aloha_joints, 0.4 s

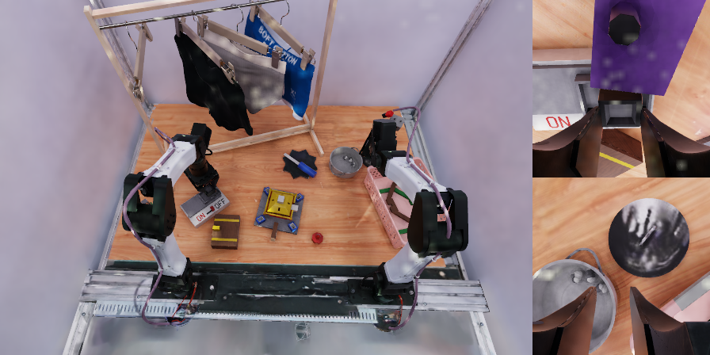R joints 4 95 64 -8 18 22, 452 -311 122, 75 -25 -61, -39 -91 -11, 29. L joints -7 101 75 -56 -7 -47, 321 261 69, 13 10 -99, 65 -76 1, 33. Camera -165 40 956, 51 2 -86, 2 -100 -1
[-0.122, 1.765, 1.302, -0.980, -0.120, -0.819, 0.39, 0.077, 1.658, 1.120, -0.145, 0.308, 0.384, 0.33]

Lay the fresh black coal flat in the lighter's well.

[-0.120, 1.770, 1.292, -0.982, -0.119, -0.824, 0.00, 0.102, 1.905, 1.411, -0.442, 0.604, 0.785, 0.32]
